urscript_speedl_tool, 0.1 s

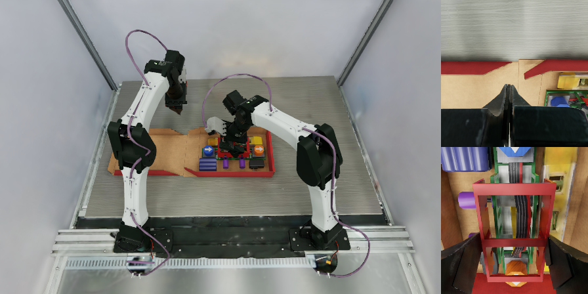R 41 775 453, -39 92 -1, 1 1 100, 71. L -176 708 584, 0 94 35, 100 0 -1, 0. Camera 853, -1 87 50, 100 2 0

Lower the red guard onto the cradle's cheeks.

speedl(in_tool([-0.007, 0.002, 0.019, 0.00, 0.00, 0.00]), a=5) # right
rq_move(175) # right
speedl(in_tool([0.000, 0.000, 0.000, 0.00, 0.00, 0.00]), a=5) # left
rq_move(255) # left
